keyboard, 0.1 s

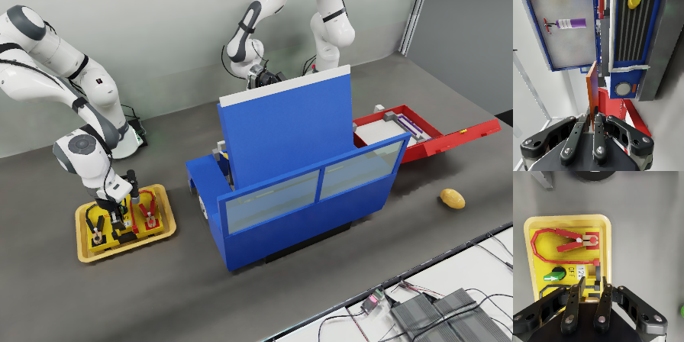R -454 959 703, 0 100 0, 36 0 -93, 37. L 145 835 1278, 70 -1 -72, 2 100 0, 7. Camera 1077, 0 71 70, 100 0 0

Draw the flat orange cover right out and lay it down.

L> d11 w5 x7
